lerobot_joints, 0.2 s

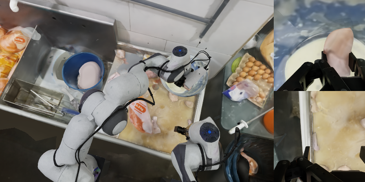R joints 18 -38 1 -165 -1 132 19, 321 -190 467, 9 0 -100, 0 100 0, 87. L joints -14 49 -24 -78 1 131 -89, 633 -141 354, -3 -31 -95, -85 51 -13, 40. Camera 154 30 1518, 29 8 -95, 27 -96 0
{"right_j1.pos": 18.2, "right_j2.pos": -37.6, "right_j3.pos": 1.5, "right_j4.pos": -164.6, "right_j5.pos": -0.7, "right_j6.pos": 131.9, "right_j7.pos": 18.8, "right_grip.pos": 99, "left_j1.pos": -13.5, "left_j2.pos": 49.2, "left_j3.pos": -23.7, "left_j4.pos": -77.5, "left_j5.pos": 1.4, "left_j6.pos": 130.8, "left_j7.pos": -88.6, "left_grip.pos": 45}

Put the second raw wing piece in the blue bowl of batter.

{"right_j1.pos": 18.2, "right_j2.pos": -37.6, "right_j3.pos": 1.5, "right_j4.pos": -164.6, "right_j5.pos": -0.7, "right_j6.pos": 131.9, "right_j7.pos": 18.8, "right_grip.pos": 100, "left_j1.pos": -13.6, "left_j2.pos": 51.5, "left_j3.pos": -23.6, "left_j4.pos": -75.6, "left_j5.pos": 2.3, "left_j6.pos": 132.2, "left_j7.pos": -87.0, "left_grip.pos": 8}
